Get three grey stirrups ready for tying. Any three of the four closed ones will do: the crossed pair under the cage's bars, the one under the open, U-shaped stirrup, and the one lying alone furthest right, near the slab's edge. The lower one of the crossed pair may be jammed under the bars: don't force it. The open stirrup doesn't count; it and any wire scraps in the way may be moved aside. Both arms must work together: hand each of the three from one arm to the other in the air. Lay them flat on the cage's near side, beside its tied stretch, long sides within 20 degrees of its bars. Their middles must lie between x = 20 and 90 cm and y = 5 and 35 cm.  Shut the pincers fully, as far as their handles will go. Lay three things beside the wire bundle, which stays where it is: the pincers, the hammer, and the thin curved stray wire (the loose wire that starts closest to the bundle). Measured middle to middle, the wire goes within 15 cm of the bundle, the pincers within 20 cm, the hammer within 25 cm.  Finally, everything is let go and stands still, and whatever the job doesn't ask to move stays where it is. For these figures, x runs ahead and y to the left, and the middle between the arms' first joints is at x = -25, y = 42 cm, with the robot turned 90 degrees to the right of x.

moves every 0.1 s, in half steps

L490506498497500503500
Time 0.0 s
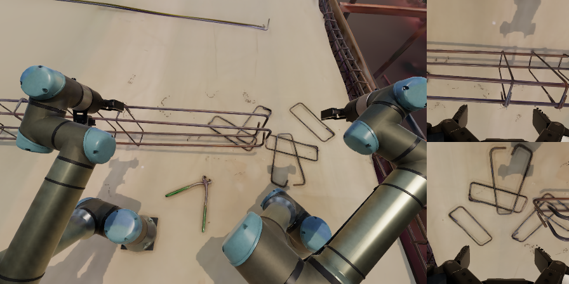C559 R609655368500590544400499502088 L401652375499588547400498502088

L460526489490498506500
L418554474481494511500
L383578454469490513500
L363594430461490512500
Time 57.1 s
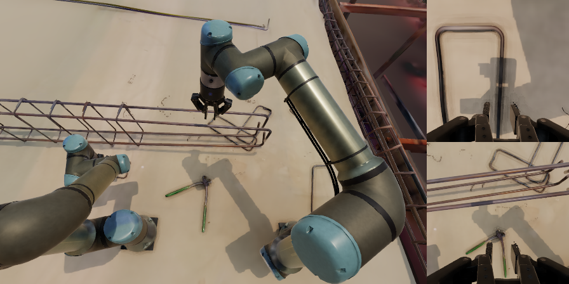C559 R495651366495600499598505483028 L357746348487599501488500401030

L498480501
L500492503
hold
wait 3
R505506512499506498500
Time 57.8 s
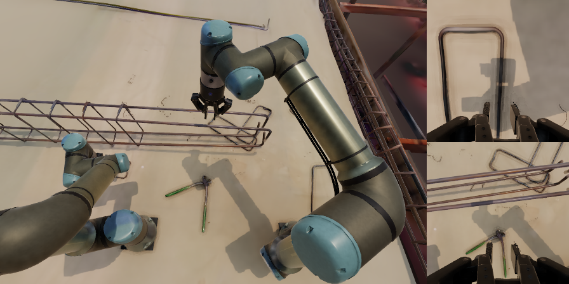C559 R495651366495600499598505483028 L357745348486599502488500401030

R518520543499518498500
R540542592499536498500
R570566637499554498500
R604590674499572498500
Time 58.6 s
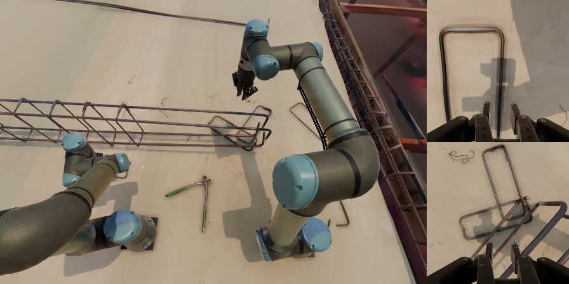C559 R531678415497600500560502420028 L357745349486599502488500401030

R703616633499584498500
R683602612499572498500
R694606591499574498500
R737624580499584498500
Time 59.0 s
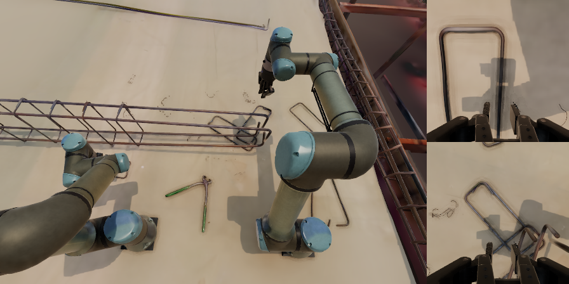C559 R558694432498600501525501403028 L357745349486599502488500401030

R711606568499574498500
R708606539497570500500
R732618522499580498500
R706604515499570498500
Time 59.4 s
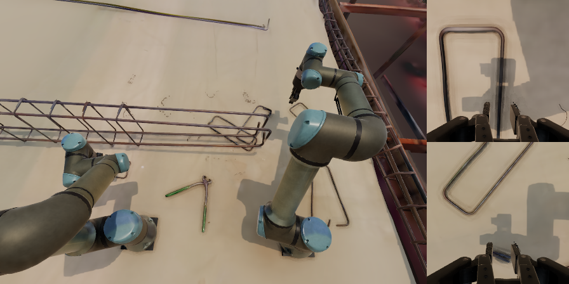C559 R604717444499600501470500405028 L357745349486599502488500401030

R685594493499564498500
R695600477497566500500
R746626458497584500500
R696604450499568498500
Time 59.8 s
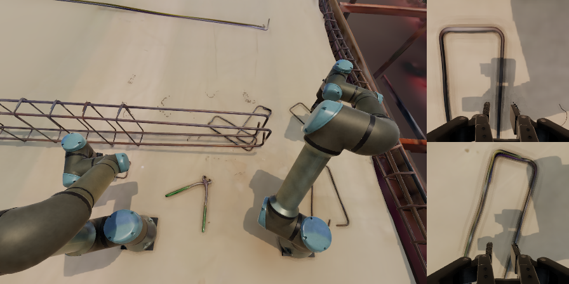C559 R645738439500600500428500431028 L357745349486599502488500401030

R643578453500550500500
R585546468500530500500
R537520485500514500500
R507506496
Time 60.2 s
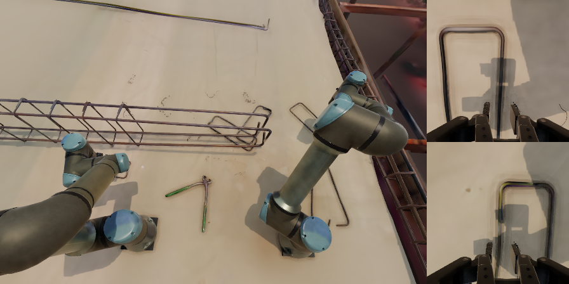C559 R660746434500600500416500445028 L357745349486599502488500401030

hold
hold
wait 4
R504508499500500500506
R506514498500500500506
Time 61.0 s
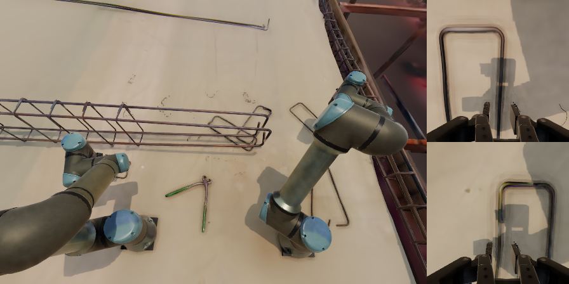C559 R661747434500600500416500446031 L357745349486599502488500401030

R507518496500500500506
R505514496
R505514496
R505512496
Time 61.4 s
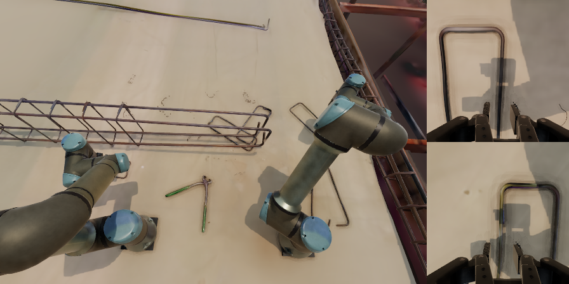C559 R661750434500600500416500446034 L357745349486599502488500401030

R506512498
R504510499
R504510499
R503508497
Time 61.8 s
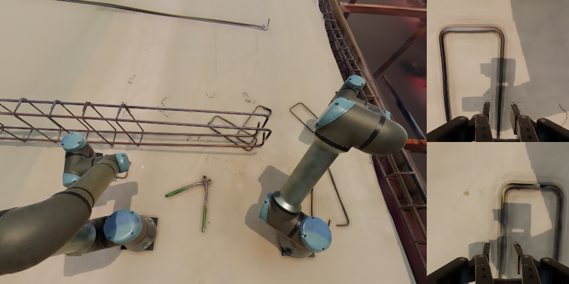C559 R662752433500600500416500446034 L357745349486599502488500401030

R503508497
R503506497
R504506499
R504506499
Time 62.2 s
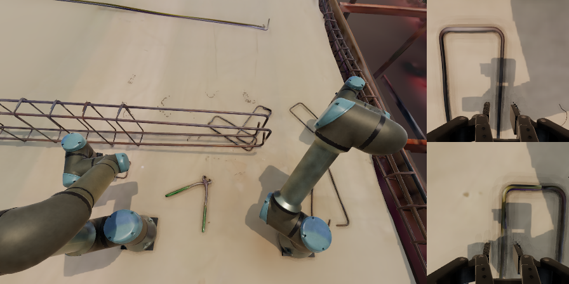C559 R662753433500600500416500446034 L357745349486599502488500401030

R502506499
R502504499
R502504499
R504504499
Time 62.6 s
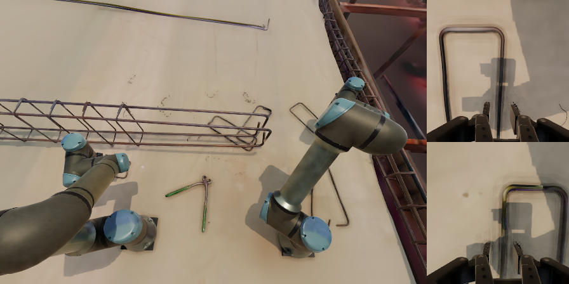C559 R663754433500600500416500446034 L357745349486599502488500401030

R504506499
R503506497
R502506499
R502504499
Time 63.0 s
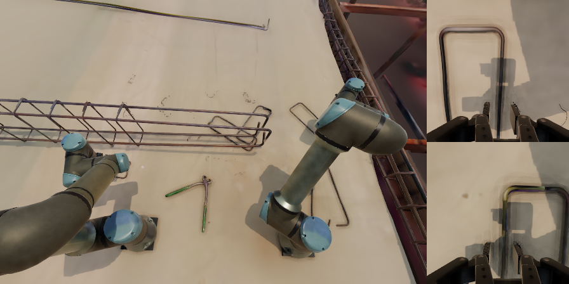C559 R663755433500600500416500446034 L357745349486599502488500401030

R503504500500502500500
hold
hold
hold
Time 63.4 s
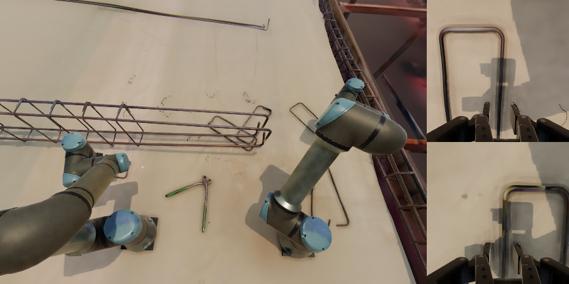C559 R663756432500600500416500446034 L357745349486599502488500401030

hold
R500500500500500500466
R500500500500500500466
R500500500500500500467
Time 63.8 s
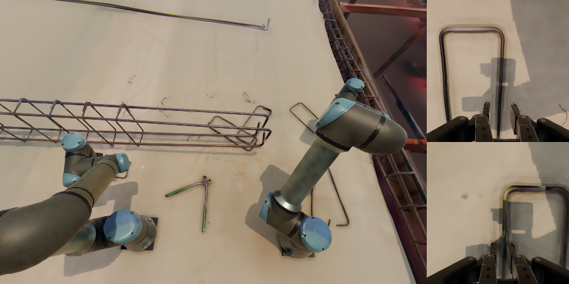C559 R663756432500600500416500446012 L357745349486599502488500401030

R500500500500500500483
R500500500500500500494
R500500500500500500494
R500500500500500500494
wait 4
R500488500
R500476500
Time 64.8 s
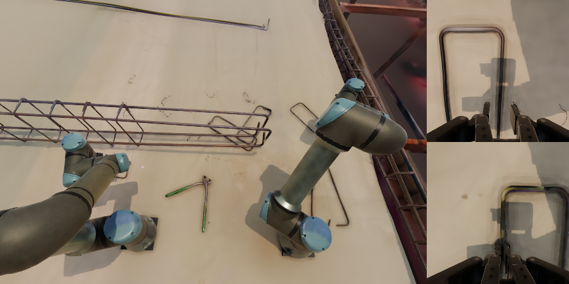C559 R663755432500600500416500446006 L357745349486599502488500401030

R500464500
R501460502
R501462502
R501474502
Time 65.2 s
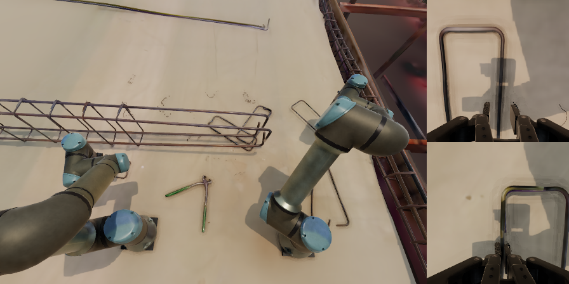C559 R663749432500600500416500446006 L357745349486599502488500401030

R500486500
R500496500
R500496500
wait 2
R474476506500498500494
R401416523500490500494
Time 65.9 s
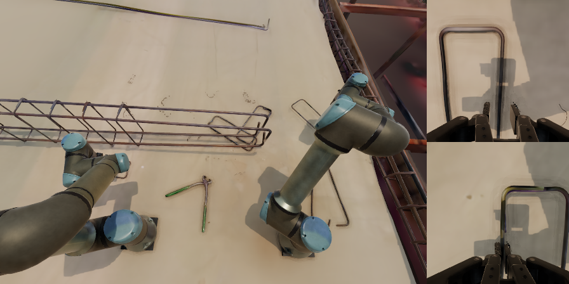C559 R660746433500600500416500445006 L357745349486599502488500401030

R299338531500482500494
R339370523503486500494
R294340501503482500494
R240308465501478502494
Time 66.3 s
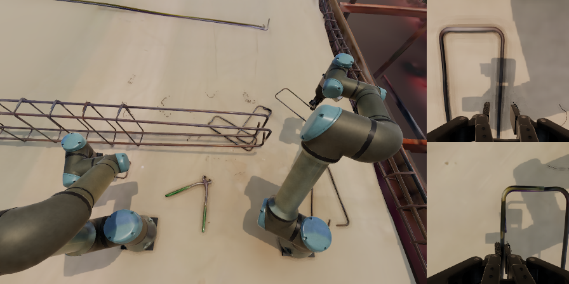C559 R634725436500600500421500439006 L357745349486599502488500401030

R270328466500480500494
R286340432500482500494
R286342398500480500494
R312360410503482500494
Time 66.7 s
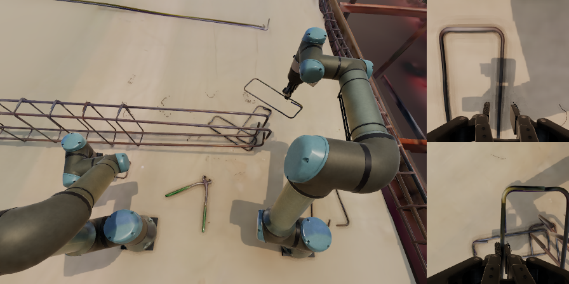C559 R582686421500600500432500427006 L357745349486599502488500401030

R371400415501486502494
R417438439500490500494
R431448449500492500494
R484488487
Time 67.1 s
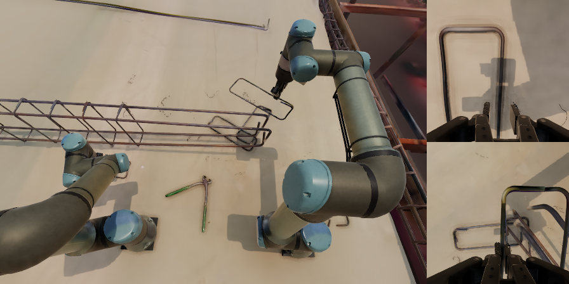C559 R567675411500600501436500423006 L357745349486599502488500401030

hold
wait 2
R480500498500498500494
R429496487498492501494
R358490468498484501494
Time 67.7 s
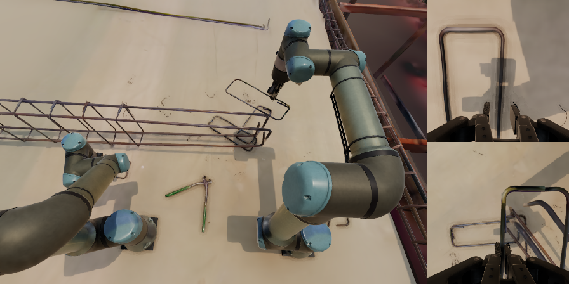C559 R559674409499600500438500421006 L357745349486599502488500401030

R296486441500478503494
R262484413500474503494
R253482383498472501494
R268480363498472501494
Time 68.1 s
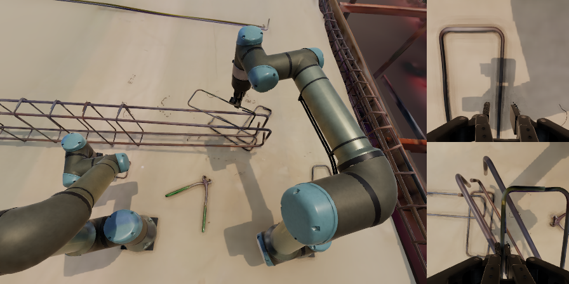C559 R523671395498600500450499413006 L357745349486599502488500401030

R301486359500474500494
R346488376500478500494
R405490415500486500494
R459494461500494500494
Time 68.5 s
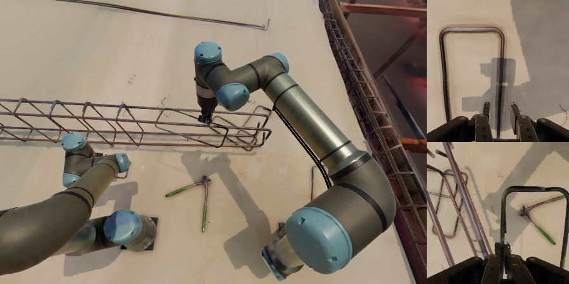C559 R492669373498600499463499407006 L357745349486599502488500401030

R489500491
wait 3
L495494504
L488476513497506500500
L476448528497512500500
